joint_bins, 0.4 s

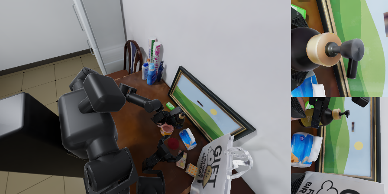R joints 22 -78 38 -138 -43 -19 -54, 373 -233 189, 95 11 -28, 12 -99 -1, 108. L joints -40 11 -61 -94 72 37 61, 521 -96 101, 73 -21 -65, -27 -96 0, 74. Camera 89 -313 949, 29 53 -80, 88 -47 0

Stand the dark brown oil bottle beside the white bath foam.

128 128 128 128 128 128 128 254 128 128 128 128 128 127 128 79
